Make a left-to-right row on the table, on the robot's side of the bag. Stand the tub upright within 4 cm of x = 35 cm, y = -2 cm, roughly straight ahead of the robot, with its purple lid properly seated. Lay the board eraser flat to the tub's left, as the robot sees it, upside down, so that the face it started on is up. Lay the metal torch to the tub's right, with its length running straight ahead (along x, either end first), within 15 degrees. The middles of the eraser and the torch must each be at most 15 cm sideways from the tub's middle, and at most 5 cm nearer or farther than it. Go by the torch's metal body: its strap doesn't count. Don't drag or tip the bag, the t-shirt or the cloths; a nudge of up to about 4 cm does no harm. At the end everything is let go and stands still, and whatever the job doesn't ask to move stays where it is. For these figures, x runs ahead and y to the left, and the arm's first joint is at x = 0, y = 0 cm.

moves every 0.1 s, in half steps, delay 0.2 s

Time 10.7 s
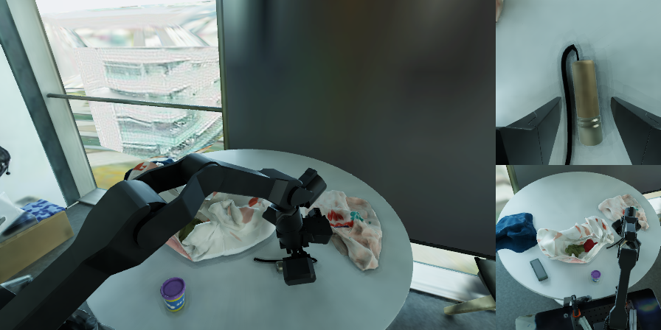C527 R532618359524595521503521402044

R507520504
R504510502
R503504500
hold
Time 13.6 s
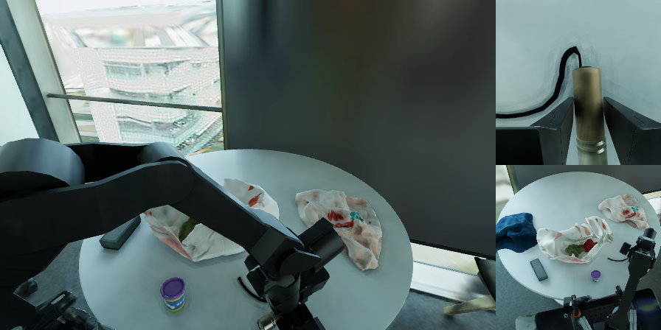C527 R513616325509595529555519419022

R398496520500452497490
R418504514500462497490
R430512511500468497490
R457524507499480499490
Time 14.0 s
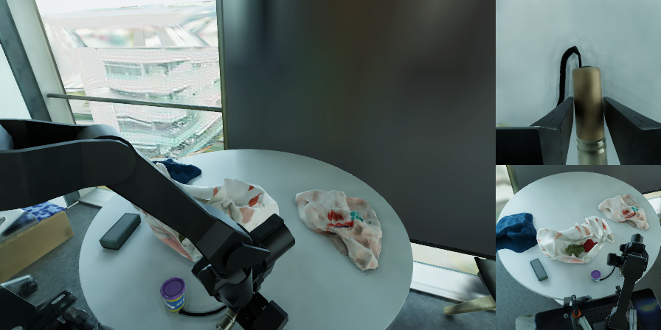C527 R492615329500595531579519441022

R477534505500490500490
R491530503
R499522501
R500512500
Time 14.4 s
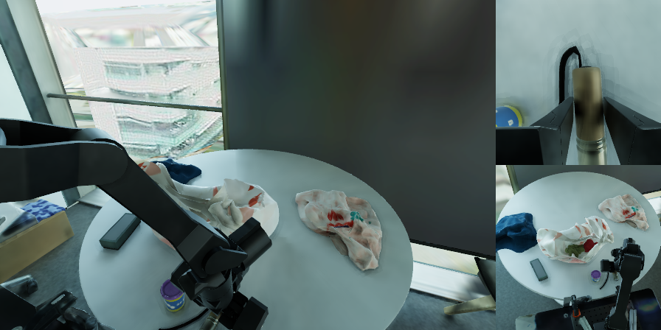C527 R486621330498595531584519449022

R500504500
hold
hold
R499500501500498500539
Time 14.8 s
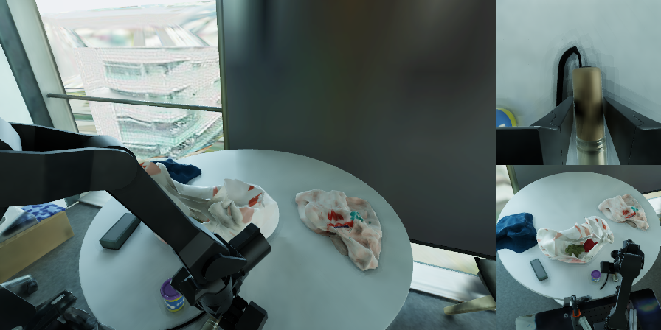C527 R486622330498595531584519449022

R499500501500498500539
R500482494500500500529
R499466487500500500508
R493448481499504499500
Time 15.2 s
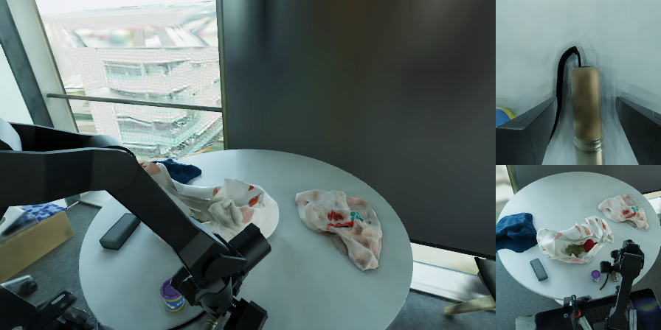C527 R486621330498595531584519449063

R485438478497506497500
R449444487493522493500
R419458496490538487500
R396472512491540484500
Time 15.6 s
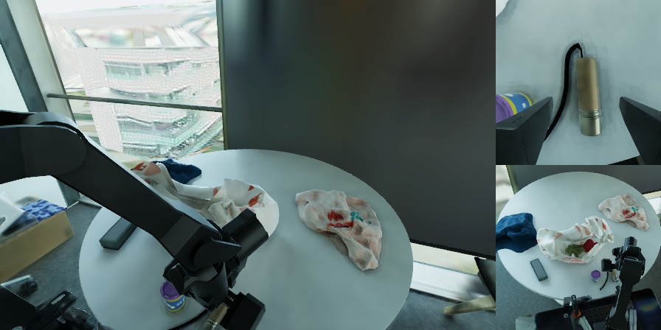C527 R482609327502595530582516444060

R390478524492532483500
R387486543498512483500
R389492555503498483500
R395496563509482483500
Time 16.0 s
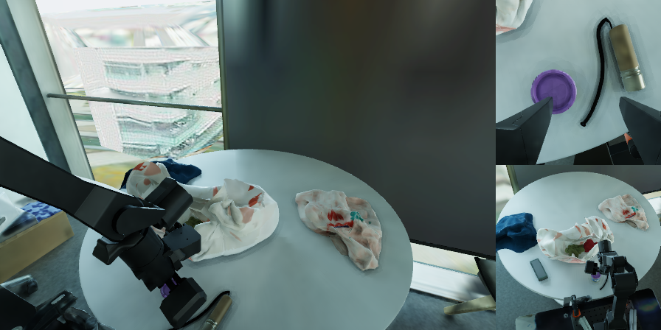C527 R458605333521595522570501428060

R397498569512472483500
R400502575515466486500
R400504578516462488500
R401504579519462488500
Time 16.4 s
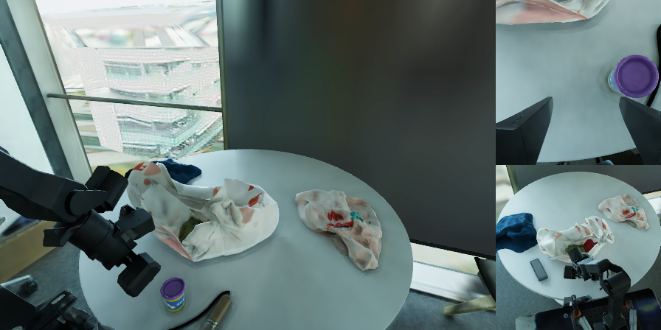C527 R441605346526591532581498441060

R401504579520462489500
R407502574519464491500
R413502568517466492500
R425502560514470495500
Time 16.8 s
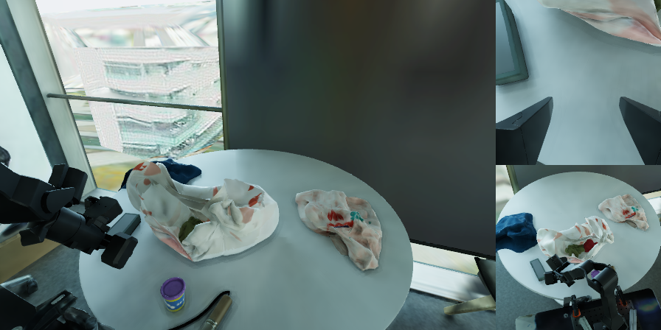C527 R421606361521584550593499463060

R436502552513474496500
R449502540511480498500
R457500533510484499500
R477500519504490499500
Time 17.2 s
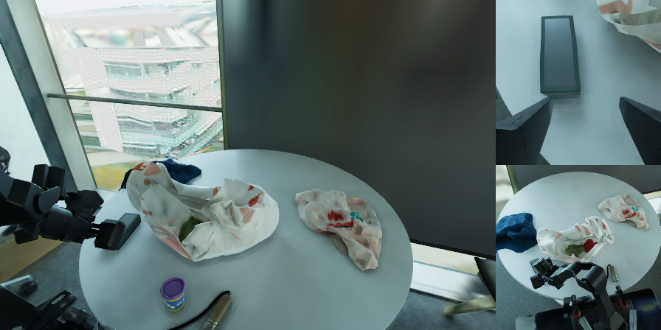C527 R409607371513578561598498481060

R494500505
hold
hold
hold
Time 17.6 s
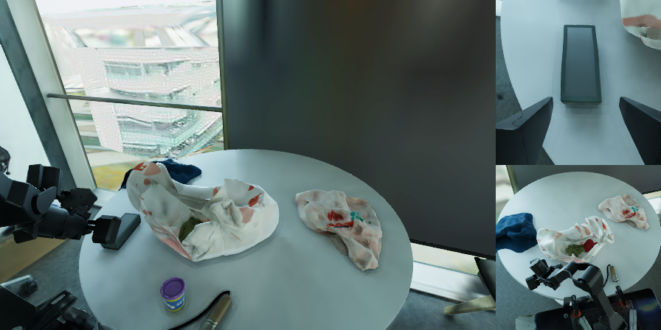C527 R406607374511577563599498485060

hold
R501510507504500499520
R501518516508500500520
R502528523513500499510
R501534527514500498500
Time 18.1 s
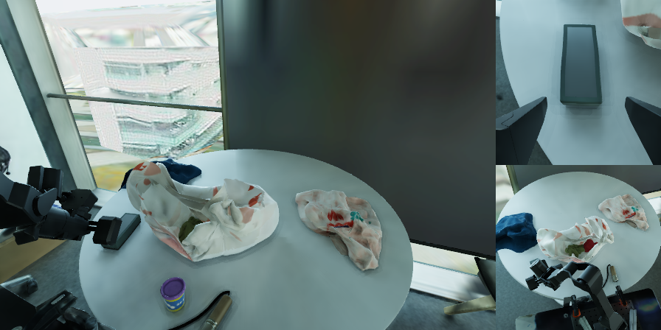C527 R406609375511575565599499485083

R501538530516500496500
R501540530516500496500
R502534528514500498500
R501532524513500499500
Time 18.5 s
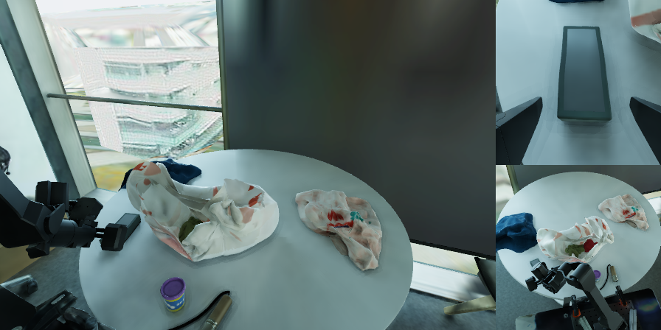C527 R406617381512567573599498485079

R502524520510500499500
R501518516507500499500
R501508507
hold
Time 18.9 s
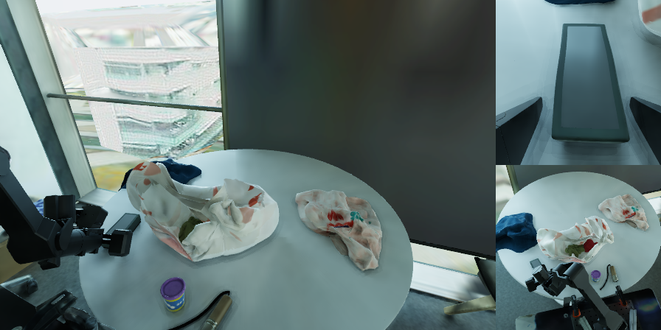C527 R406622384513563577599498485079

hold
hold
R500500500500498500460
R499498501501498499460
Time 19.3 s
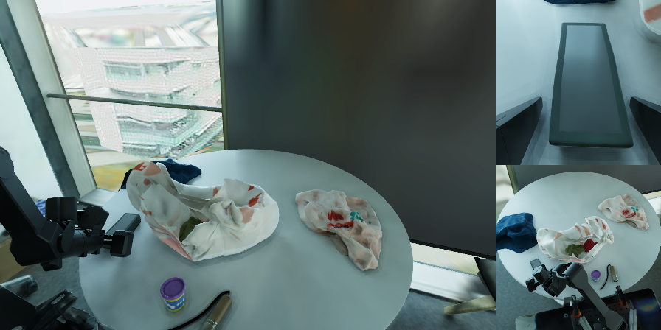C527 R406622385513563577599498485079

R500500500500500500471
R500500500500500500488
R499502499500500500489
R499498501501500501489
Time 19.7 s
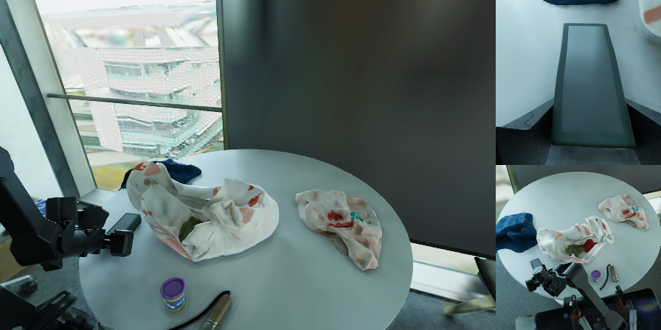C527 R406622385513562577599498486048

R500500500500500500489
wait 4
R499492482496498501490
R498486463493494501490
R502480443486486502490
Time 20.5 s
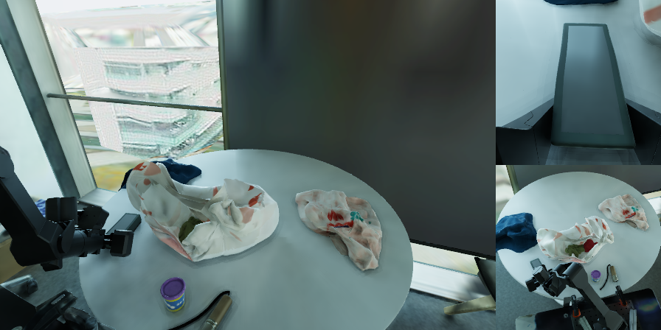C527 R407621384512563577599498486048

R503476431480480502490
R512470420470468501490
R521468414463460499490
R529462420459454497490
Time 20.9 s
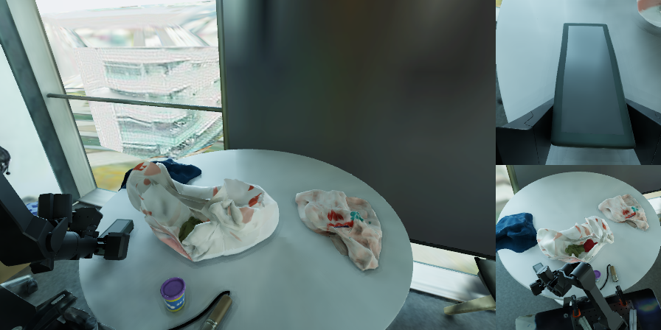C527 R407616370502573569600499499048

R532462423458450493490
R536464433456450489490
R539466442457450486490
R541468450458452482490
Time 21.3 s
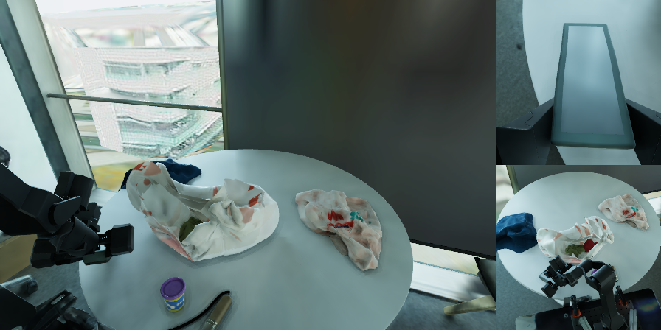C527 R414608355485590541595501532048

R541472450460452478490
R542476455460454472490
R544478459460454469490
R546480465460458463490
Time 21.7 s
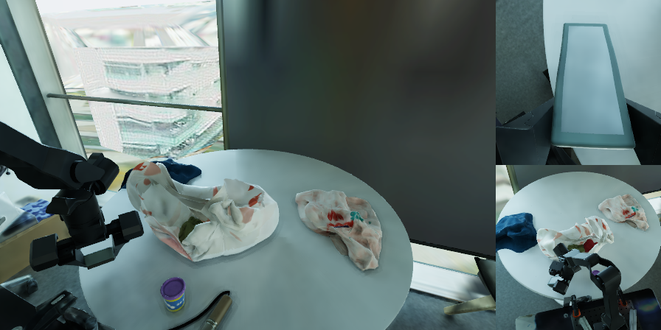C527 R421602345489599509579503561048

R548480469462462459490
R545486472462474456490
R545490474462486454490
R537494481466494458490
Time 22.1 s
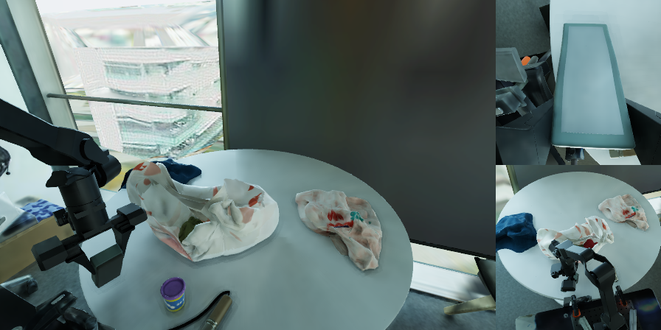C527 R431599338520596480561504579048

R533498488473498462490
R521504494478500471490
R516508496482500475490
R508514500490500487490
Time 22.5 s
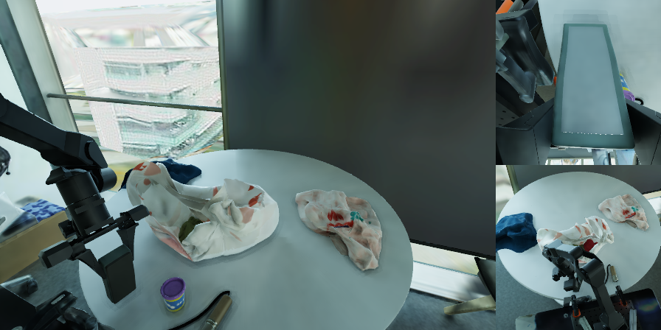C527 R437598336541584465560504580048

R504518502
R500512500
R500504500
hold
